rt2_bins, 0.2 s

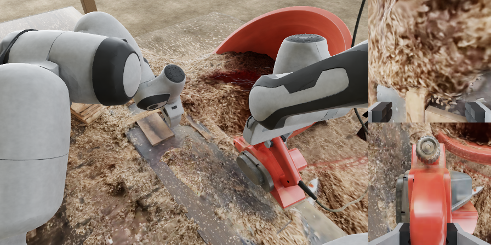R 338 -225 224, -9 -3 -100, 34 -94 0, 31. L 667 114 57, 39 25 -89, -78 -42 -46, 78. Camera -60 25 725, 69 0 -72, -4 -100 -3

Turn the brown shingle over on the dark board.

0 128 128 128 128 128 128 255 122 135 128 128 128 128 0
